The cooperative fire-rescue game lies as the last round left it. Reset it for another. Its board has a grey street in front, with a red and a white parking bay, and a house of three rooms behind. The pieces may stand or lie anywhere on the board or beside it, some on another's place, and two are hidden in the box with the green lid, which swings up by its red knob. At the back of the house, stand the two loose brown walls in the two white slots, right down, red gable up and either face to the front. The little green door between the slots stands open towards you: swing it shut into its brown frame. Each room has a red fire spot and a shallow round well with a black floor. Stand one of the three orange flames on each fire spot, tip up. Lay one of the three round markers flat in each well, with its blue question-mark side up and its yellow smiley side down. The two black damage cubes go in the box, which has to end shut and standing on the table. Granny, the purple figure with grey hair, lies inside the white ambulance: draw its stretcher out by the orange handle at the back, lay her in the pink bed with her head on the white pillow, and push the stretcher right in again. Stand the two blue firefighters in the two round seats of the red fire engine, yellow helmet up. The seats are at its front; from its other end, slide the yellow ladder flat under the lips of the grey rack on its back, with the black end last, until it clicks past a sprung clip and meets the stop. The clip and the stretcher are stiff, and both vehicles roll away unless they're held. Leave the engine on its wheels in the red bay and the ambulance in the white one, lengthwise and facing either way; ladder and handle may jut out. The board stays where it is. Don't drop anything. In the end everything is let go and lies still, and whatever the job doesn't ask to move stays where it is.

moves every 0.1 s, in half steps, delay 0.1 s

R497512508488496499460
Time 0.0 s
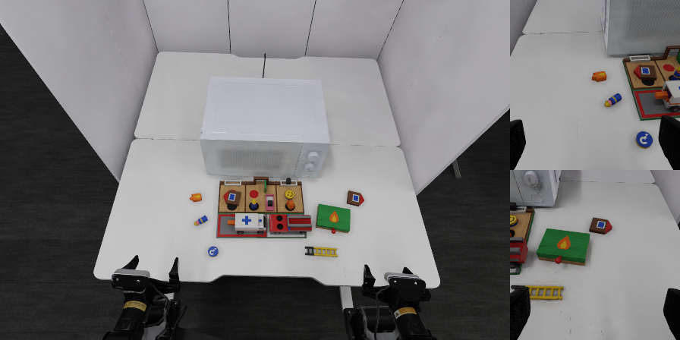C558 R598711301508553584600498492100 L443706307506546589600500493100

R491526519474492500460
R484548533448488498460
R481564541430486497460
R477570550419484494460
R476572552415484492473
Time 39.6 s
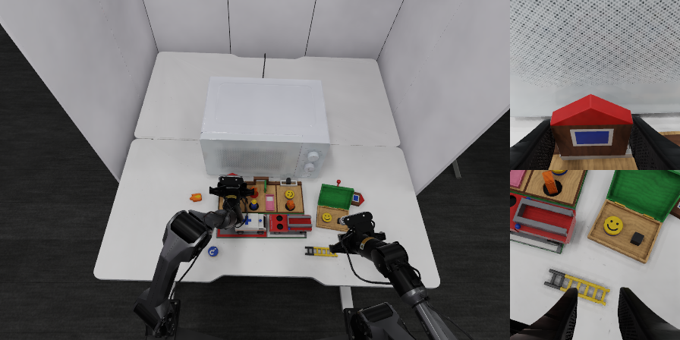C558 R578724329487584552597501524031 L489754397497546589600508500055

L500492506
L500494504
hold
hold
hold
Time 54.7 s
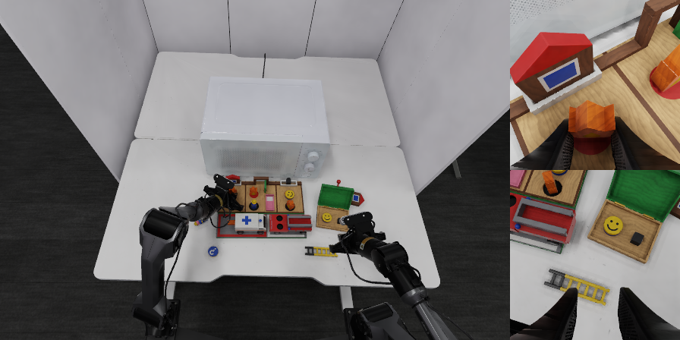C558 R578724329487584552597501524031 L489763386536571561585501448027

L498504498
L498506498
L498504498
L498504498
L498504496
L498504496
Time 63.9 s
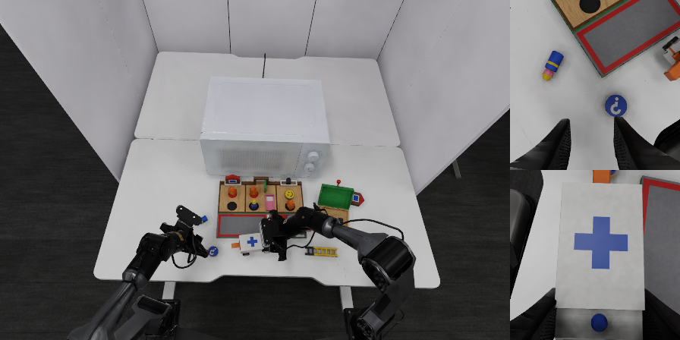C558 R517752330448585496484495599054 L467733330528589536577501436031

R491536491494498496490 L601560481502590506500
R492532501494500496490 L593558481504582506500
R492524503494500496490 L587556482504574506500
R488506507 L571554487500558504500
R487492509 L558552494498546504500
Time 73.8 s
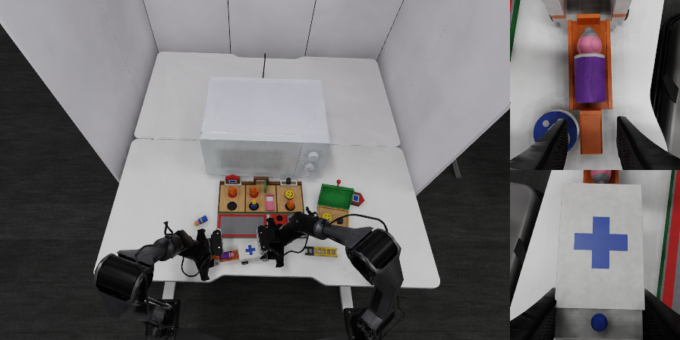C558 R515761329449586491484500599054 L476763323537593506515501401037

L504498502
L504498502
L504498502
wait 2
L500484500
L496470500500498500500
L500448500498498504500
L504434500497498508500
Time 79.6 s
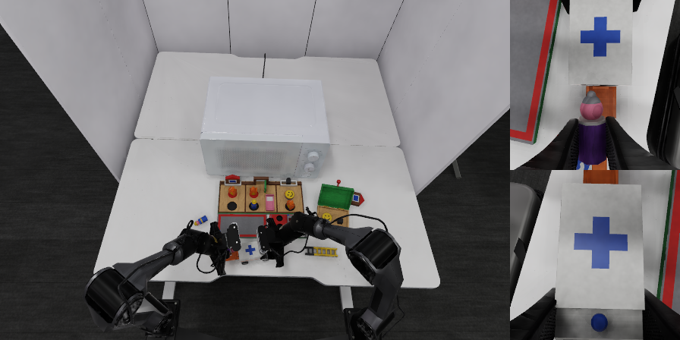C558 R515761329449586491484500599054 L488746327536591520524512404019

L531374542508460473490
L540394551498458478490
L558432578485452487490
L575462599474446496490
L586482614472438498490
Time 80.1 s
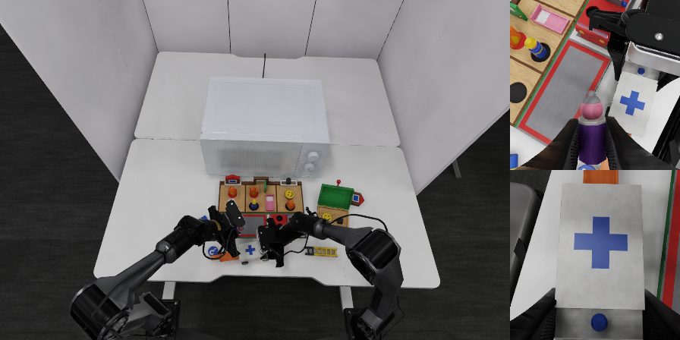C558 R515761329449586491484500599054 L499728339540587529554504416019

L587490620474434498490
L587490622479430493490
L587490622485428493490
L573506603490432495490
L560524586490436497490
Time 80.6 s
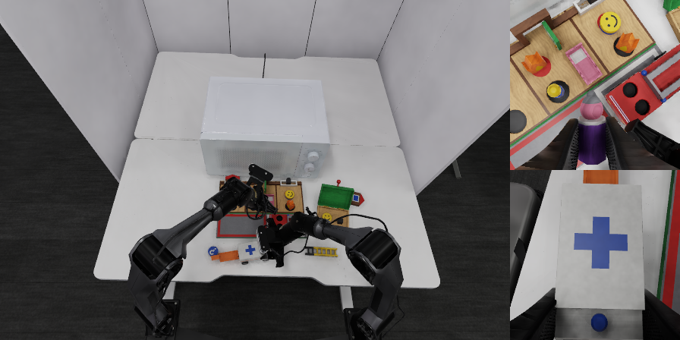C558 R515761329449586491484500599054 L518728364527591532587491451019

L541564563486440503490
L532596550485440509490
L521606537487448513490
L516602531489456513490
L512580523493470511490
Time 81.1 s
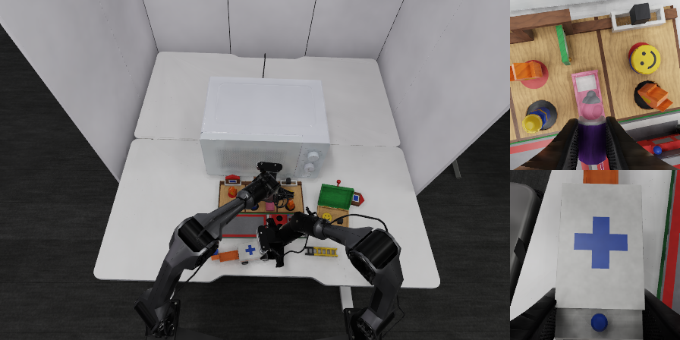C558 R515761329449586491484500599054 L525749374509596528599494489019

L507564518497478510490
L503544512499488508490
L501532508498494506490
L500512506
L501498508
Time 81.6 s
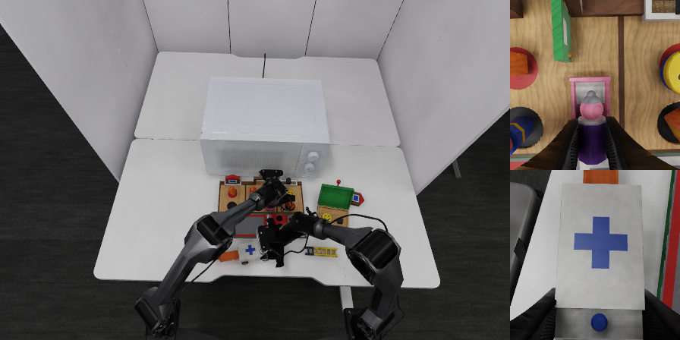C558 R515761329449586491484500599054 L525762375501597525600500498019

L501490508
L502488506
L500488506
L500488506
L500490506
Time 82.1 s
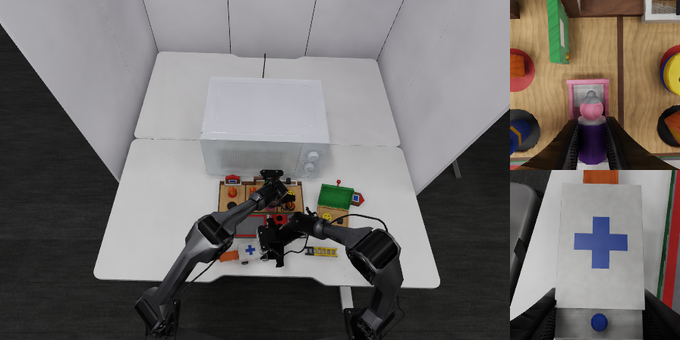C558 R515761329449586491484500599054 L526761375501597525600499498019

L500494504
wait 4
L498504500
L496510500498498500490
L494514500
L494518500
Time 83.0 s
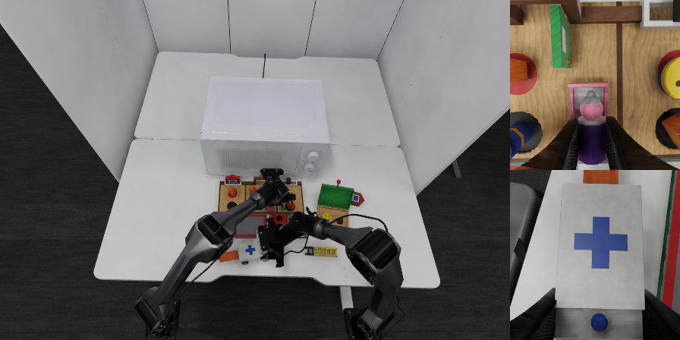C558 R515761329449586491484500599054 L526761376501597526600500499019

L496514500
L496510500
L498506500
L498506500
L498506500
L498504500
L498504500
L498504500
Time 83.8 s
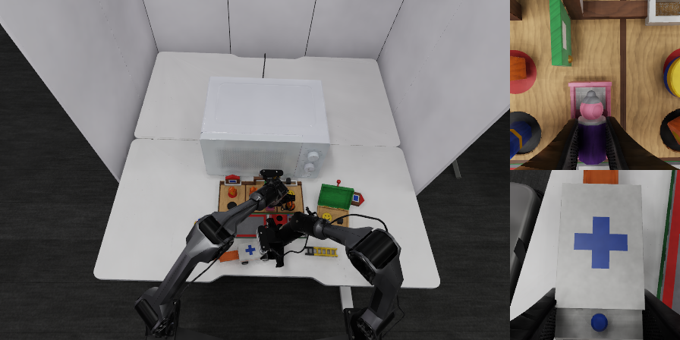C558 R515761329449586491484500599054 L525762376500597525600500499019

hold
hold
hold
hold
L500500500500500500516
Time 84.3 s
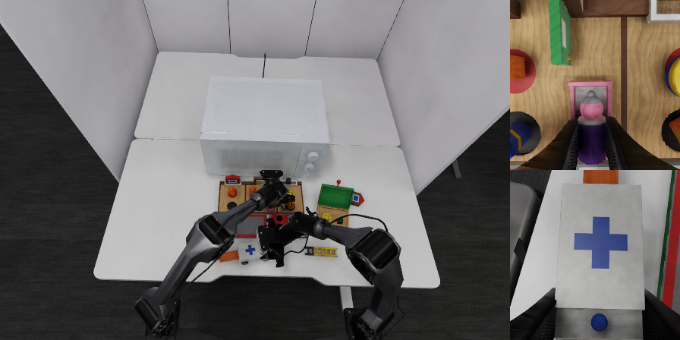C558 R515761329449586491484500599054 L525763376500597525600500499019

L500500500500500500516
L500500500500500500510
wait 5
L502482496
L503462492
L491434483498500496500
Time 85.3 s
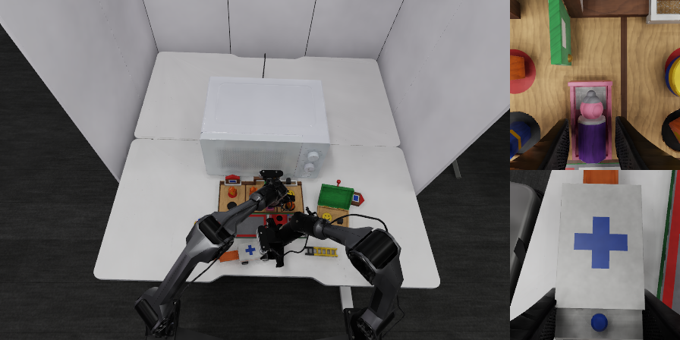C558 R515761329449586491484500599054 L525762376500597525600500499034

L478408473495498492500
L444412450489496485500
L409432432482492477500
L388466412476490472500
L387486406478490465500
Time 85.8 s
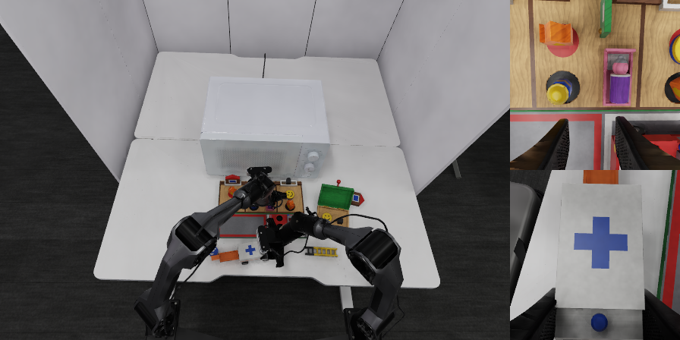C558 R515761329449586491484500599054 L511747365509598517599490505034

L393496399480490465500
L395500397482492465500
L397508397486494473500
L399518397493496480500
L401528399497500488500
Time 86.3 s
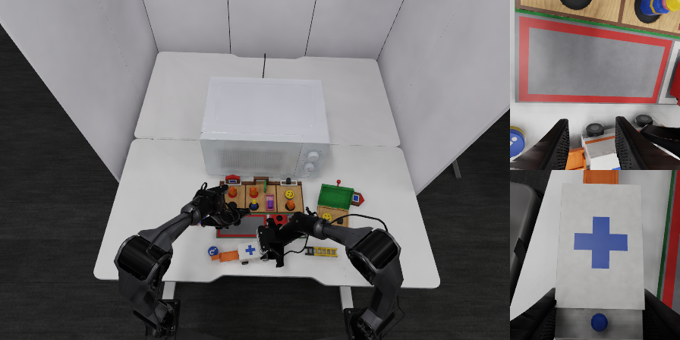C558 R515761329449586491484500599054 L487748342528596504595472516034

L403532401
L412532412
L420532421
L444540444504502500500
L463548462
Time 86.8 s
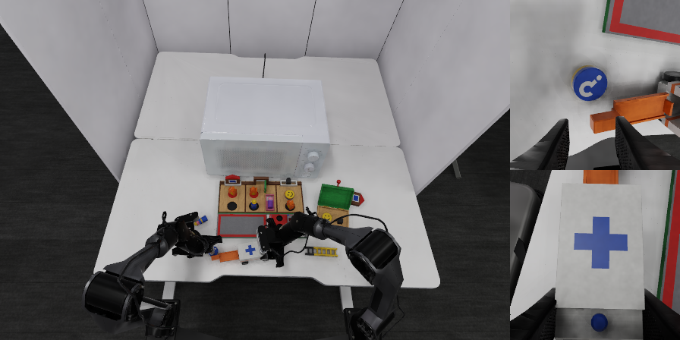C558 R515761329449586491484500599054 L467756323530595504594470516034

L481546483
L492540497
L498526500
L502514500
L502506498
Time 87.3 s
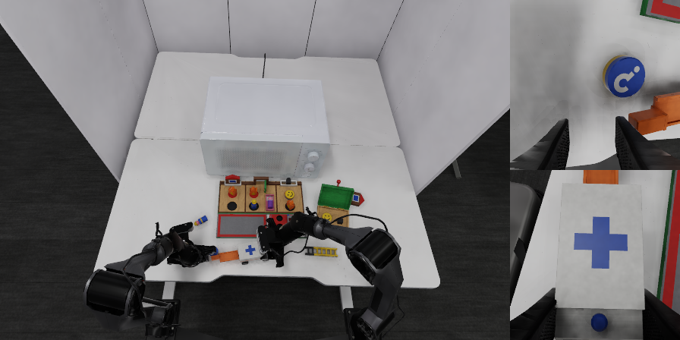C558 R515761329449586491484500599054 L465762321530595506594469514034

L502504496
L502504496
L502504496
L502502496
hold
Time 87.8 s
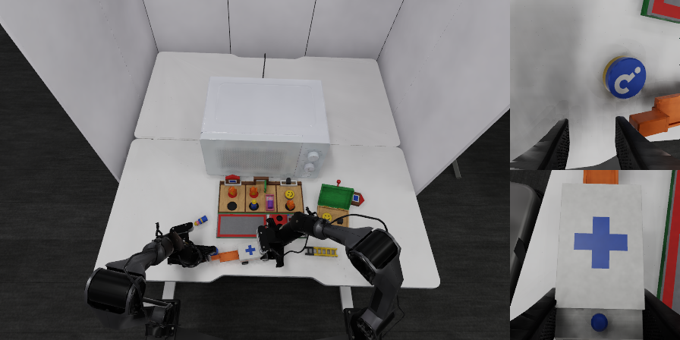C558 R515761329449586491484500599054 L465762321531595506594469515034

hold
hold
L500500500498500500467
L500500500498500500467
L500500500498500500482
hold
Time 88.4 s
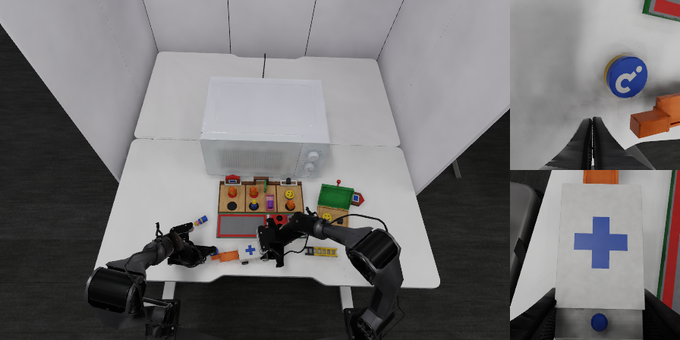C558 R515761329449586491484500599054 L465763321530595505594469515000

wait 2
L516498505
L532498506
L547498507
L551498510
L553498514
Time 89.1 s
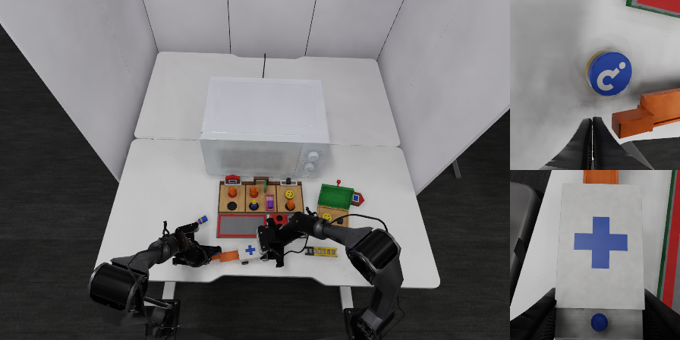C558 R515761329449586491484500599054 L471763321531595503594469515000

L553498516
L555496516
L559496516
L559494518
L559494518506500498500
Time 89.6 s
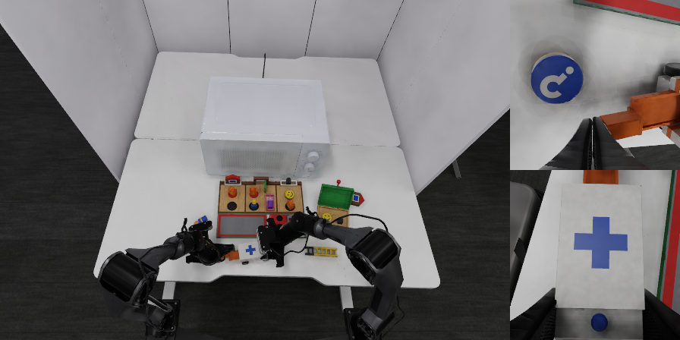C558 R515761329449586491484500599054 L482763322529596503594471515000

L555494516506500496500
L551494516506500496500
L535494514
L523494510
L513494509
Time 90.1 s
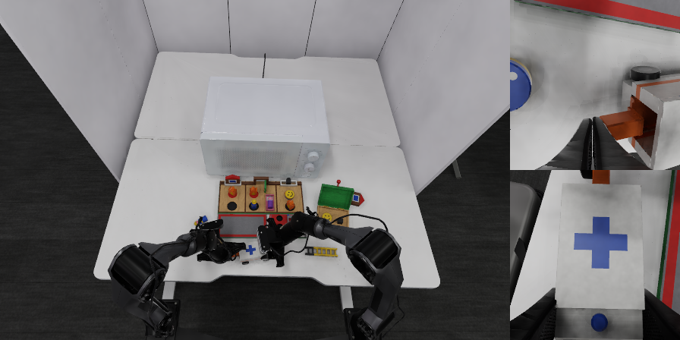C558 R516761329449586491484501599054 L489763323530595503594470516000

L513494511
L505494510
L497494508
L491494509
L486494507
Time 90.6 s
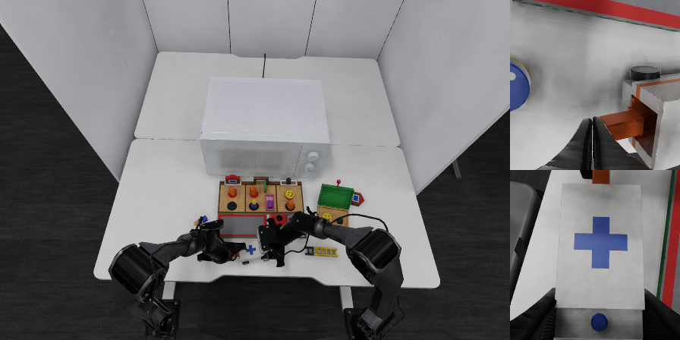C558 R516761329449586491483501599054 L489763324530595503594470514000

L488496505
L490498499
L494498498
L494498498
L494498498
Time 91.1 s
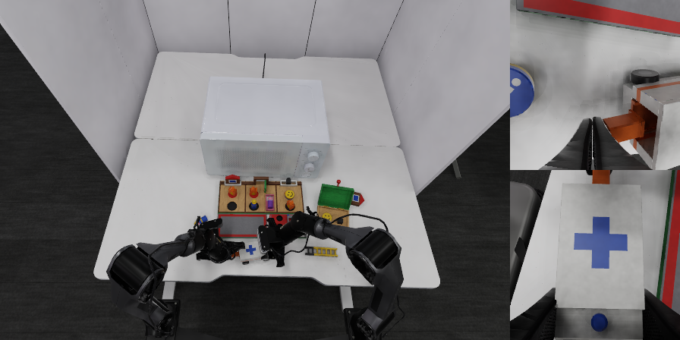C558 R516761329449586491483501599054 L488763324531595504594469514000

L494498498
L496498500
hold
hold
hold
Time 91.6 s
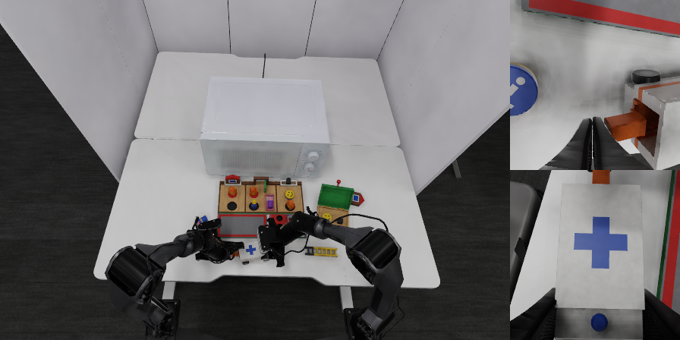C558 R516761329449586491483501599054 L487763324531595505594469514000

hold
R500502500500500502515 L500500500500500500514
R500502500500500502515 L500500500500500500508
R500500500500500500509
R492486503
R492484505
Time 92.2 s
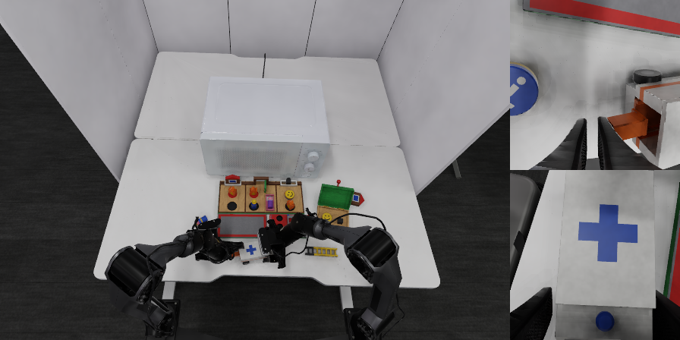C558 R517764328451587491482500598067 L487763324531595505594469515007

R494486504
R494486504
R494488502
R494492500
R504478502502502504500 L490484499504496498500
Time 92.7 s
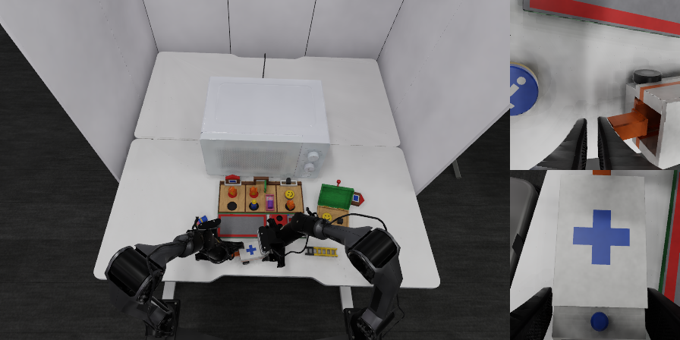C558 R516763329450586492483499599067 L487763324531595505594469515007

R512464503504504506500 L480470499510494495500
R530440502504514506500 L483460513532508498500
R550428499502524504500 L488456529550526505500
R586432494494544496500 L508464560567542511500
R614442494485562489500 L528472582573554517500
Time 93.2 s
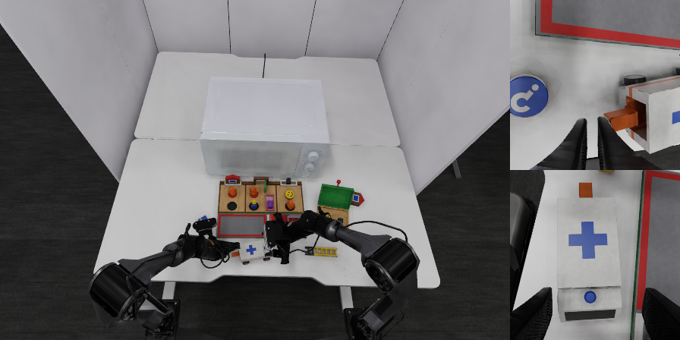C558 R522748331445584502496495600067 L485755328533591524594467498007

R626454491481574485500 L541478597577558517500
R626462491481578485500 L549480605577560515500
R622466492483580487500 L558478614577564507500
R618468494487584489500 L564474620576566501500
R620466494493586492500 L568472618565562489500
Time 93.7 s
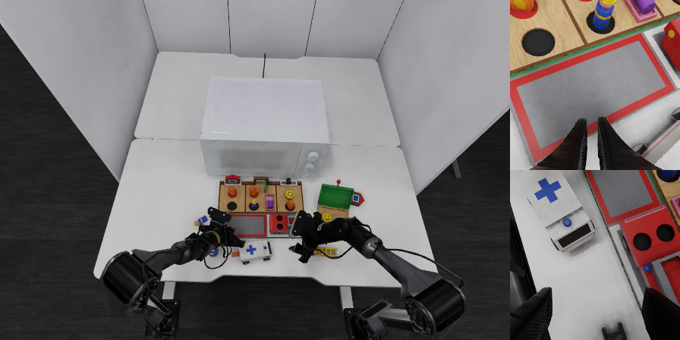C558 R546737330458588520549504587067 L492753350542573553584490447007

R622464494498590494500 L570472611555558482500
R618464496504586498500 L563484592541548481500
R614466496508584499500 L557494574529542482500
R600474497510570501500 L544508549517528487500
R588478498512558501500 L534514534507518491500
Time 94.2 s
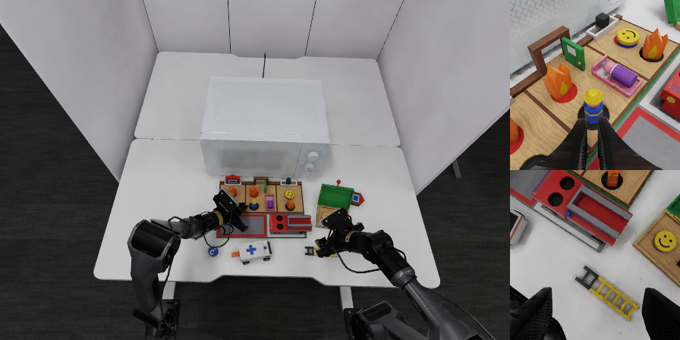C558 R569727330477587543590502543067 L503751369566552554563501422007

R566486499510542501500 L523510516504510496500
R550490499508530501500 L515504509
R530498500504516500500 L508500505
R516504499502506498500 L506500504
R508508499 L506500504
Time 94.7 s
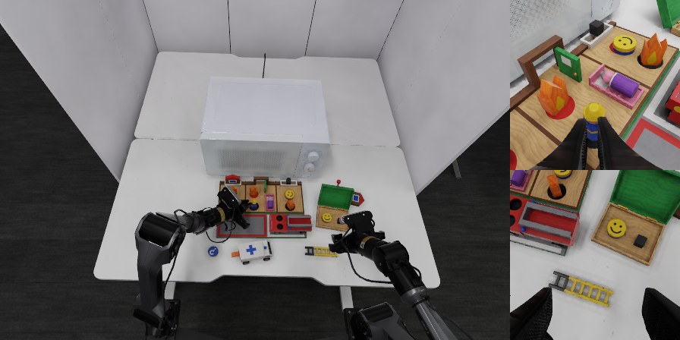C558 R578723330485584552597502524067 L505753371569550552560501420007

R506508500 L506500504
R506508500 L504500502
R506508500
R504506502
R502504502
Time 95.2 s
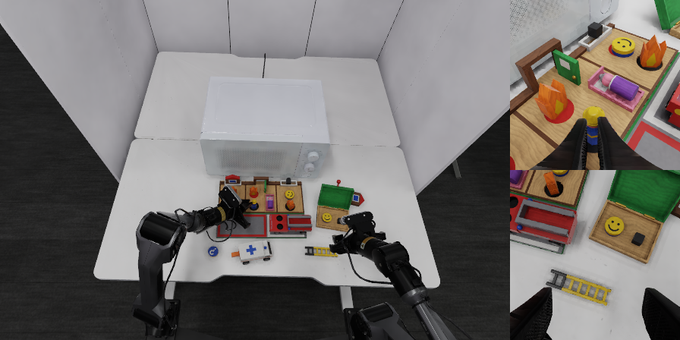C558 R578724329486585552597501523067 L506753371569550552559501420007

hold
hold
R498498504
R498498504
hold
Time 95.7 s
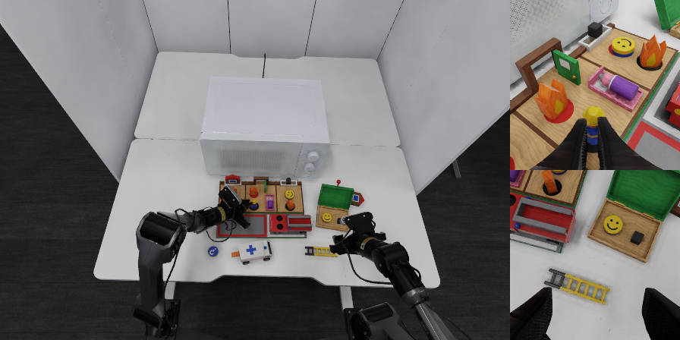C558 R579725329487584552597501523067 L506753371569550552559501420007

hold
hold
hold
L500500500500500500531
L500500500500500500531
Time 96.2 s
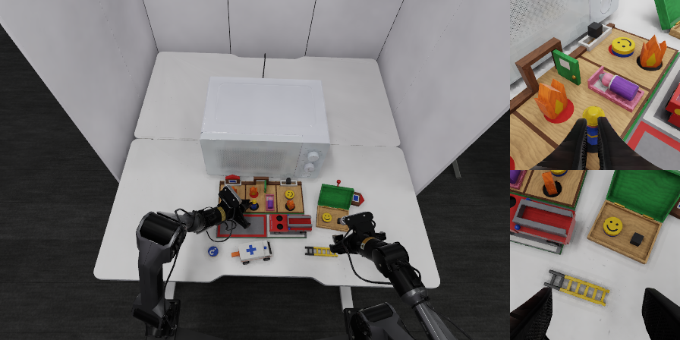C558 R579724329487584552597501523067 L506753371569550552559501420020

L500500500500500500517
hold
hold
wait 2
L508508503500494500500
L517516507500490500500
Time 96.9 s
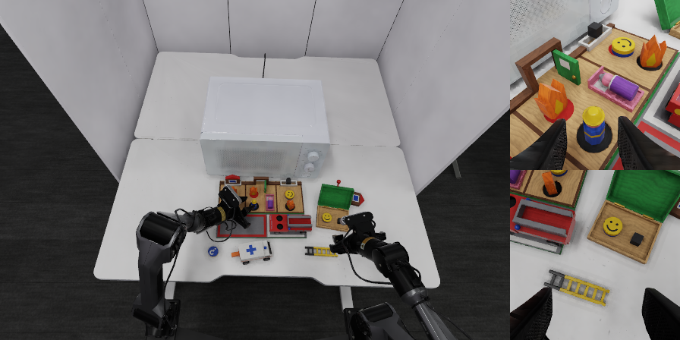C558 R579724329487584552597501523067 L506753371569550552560500420037

L523526514500490500500
L525534520500490500500
L521532521500494500500
L519528517
L513514511
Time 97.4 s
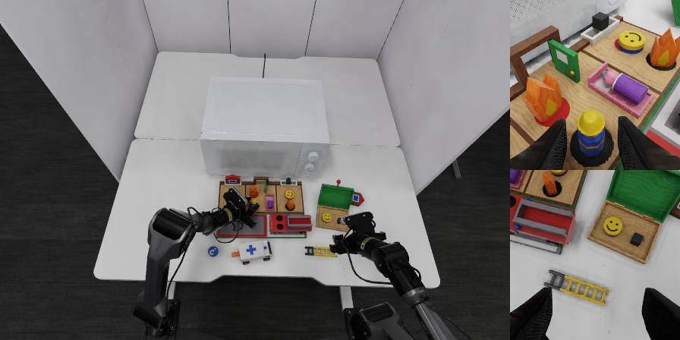C558 R579724329487584552597501523067 L511760374566551555564499423037

L506506506
hold
hold
hold
hold
hold
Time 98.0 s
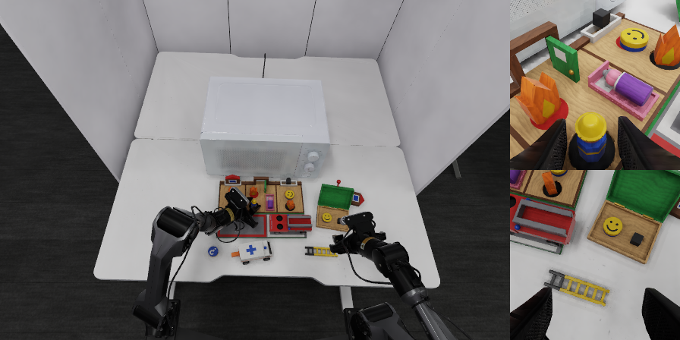C558 R579724329487584552597501523067 L511761375566550555564500423037

L502498500502498500472
L502498500502500500472
L500500500500500500485
L498500498500500500491
L500500498500500500491
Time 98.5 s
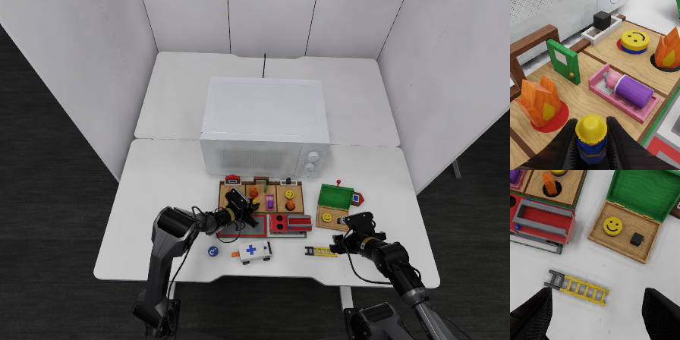C558 R579724329487584552597501523067 L512761375566550556565500424020

L500500498500500500490
hold
hold
L500482498502500498490
L500464498506500498490
L517442487508504495490
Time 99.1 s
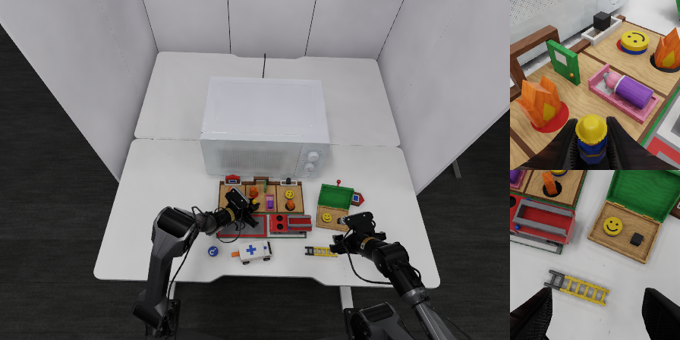C558 R579724329487584552597501523067 L512759375566549557565501424020

L532426474510508495490
L564430447506516498490
L589440428500522500490
L593458423496522500490
L589466432496520502490
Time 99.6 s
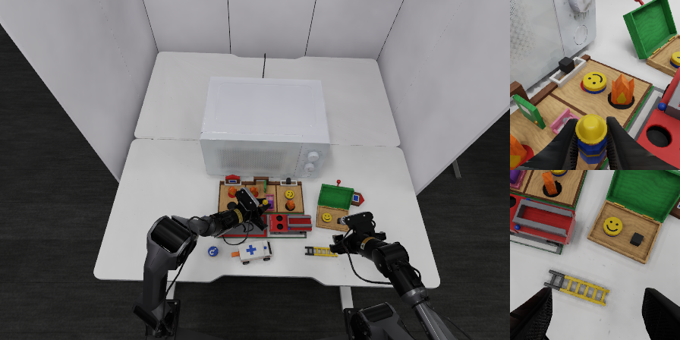C558 R579724329487584552597501523067 L526746365574544550555502417020

L565492453496514504490
L542516473494508506490
L521530488492504507490
L508540497491500509490
L500530502492498507490
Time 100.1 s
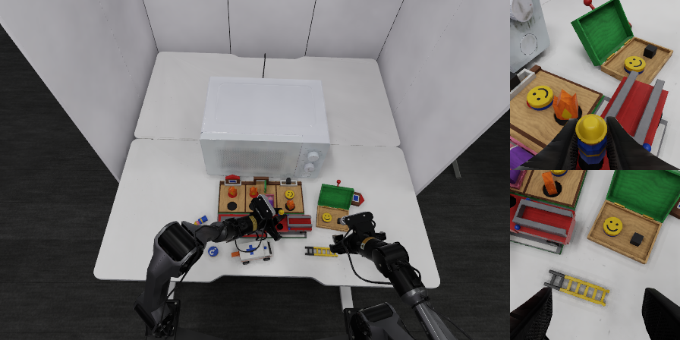C558 R579724329487584552597501523067 L535748358577548543549501413020

L500516502
L500506502
hold
hold
hold
hold
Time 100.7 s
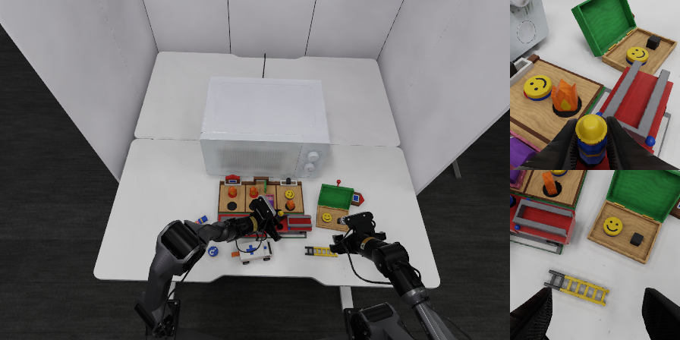C558 R579724329487584552597501523067 L535750358576549543549500413020

hold
hold
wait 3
L502502502
L502504502502500500490
L502506502
